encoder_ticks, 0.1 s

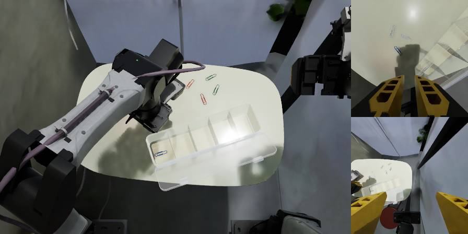R joints -12 76 97 -84 -6 -10, 272 -267 301, 47 2 -88, 1 -100 -2, 94. L joints -32 99 74 -66 0 6, 262 67 87, 1 1 -100, -61 -79 -1, 18. Camera 1 -2 853, 33 1 -94, 0 -100 -1
1911,2914,3154,1094,1975,1931,94,1683,3171,2893,1302,2048,2116,18

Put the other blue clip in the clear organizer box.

1911,2914,3154,1094,1975,1931,94,1716,3218,2908,1347,2047,1991,23
